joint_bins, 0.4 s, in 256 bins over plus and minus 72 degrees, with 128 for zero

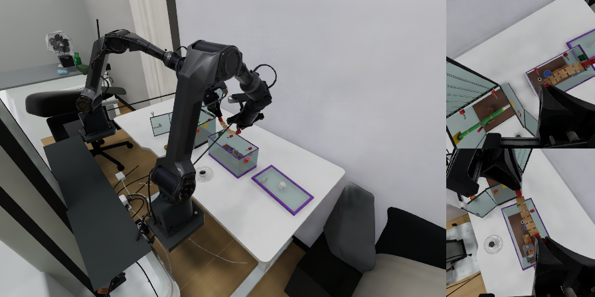R joints 5 113 -70 46 43 -91, 400 -152 205, 19 50 -84, 91 -41 -4, 9. L joints -39 122 -89 11 34 -17, 407 -19 210, 41 -24 -88, -52 -86 -1, 10. Camera -149 -625 653, 55 57 -61, 72 -69 0

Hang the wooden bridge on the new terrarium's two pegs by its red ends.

149 137 112 121 124 153 0 146 115 151 116 117 152 0
